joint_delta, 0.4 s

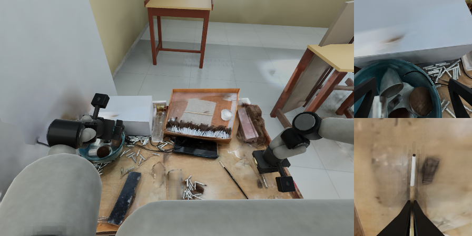R joints -41 65 -68 -102 -76 -46 -35, 357 -255 18, 0 1 -100, -9 100 1, 3. L joints 21 31 23 -142 16 70 -24, 485 294 120, 68 -15 -72, -21 -98 0, 88. Torso joints 708. Base. Camera 63 62 612, 69 -2 -73, -1 -100 1

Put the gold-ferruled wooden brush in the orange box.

R446542495452557478474497 L500500500500500500500502 B500500500
